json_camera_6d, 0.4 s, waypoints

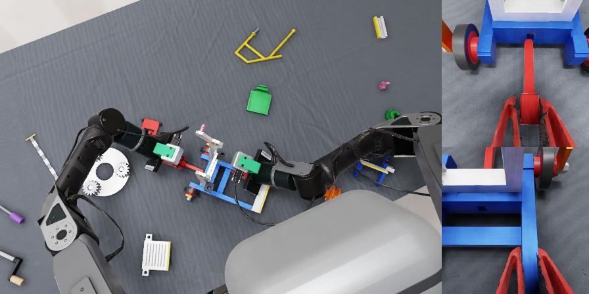R 48 63 909, -66 -8 74, 36 -91 22, 12. L -113 42 912, 66 42 63, -37 90 -22, 14. Camera 923, 0 -23 -97
{"right": {"position": [0.048, 0.063, 0.909], "rotation": [-0.657, -0.414, -0.631, 0.360, -0.907, 0.220], "gripper": 0.012}, "left": {"position": [-0.113, 0.042, 0.912], "rotation": [0.655, 0.090, -0.750, -0.371, 0.903, -0.216], "gripper": 0.014}}

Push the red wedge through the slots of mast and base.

{"right": {"position": [0.048, 0.063, 0.909], "rotation": [-0.657, -0.414, -0.631, 0.360, -0.907, 0.220], "gripper": 0.000}, "left": {"position": [-0.114, 0.045, 0.911], "rotation": [0.662, 0.084, -0.745, -0.363, 0.906, -0.220], "gripper": 0.000}}
